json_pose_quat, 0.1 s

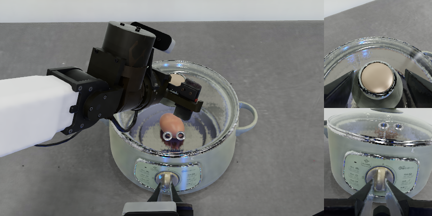R 270 18 90, 98 -7 -21, -5 -100 7, 13. L 422 -1 184, 67 -51 -54, -60 -80 1, 68. Camera -42 32 617, 69 -2 -73, -2 -100 0
{"right": {"position": [0.270, 0.018, 0.090], "rotation": [0.045, 0.778, 0.003, 0.627], "gripper": 0.013}, "left": {"position": [0.422, -0.001, 0.184], "rotation": [0.155, 0.834, -0.274, 0.453], "gripper": 0.068}}

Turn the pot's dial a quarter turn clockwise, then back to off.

{"right": {"position": [0.269, 0.013, 0.088], "rotation": [0.093, 0.773, 0.043, 0.626], "gripper": 0.007}, "left": {"position": [0.423, -0.001, 0.180], "rotation": [0.153, 0.832, -0.274, 0.457]}}
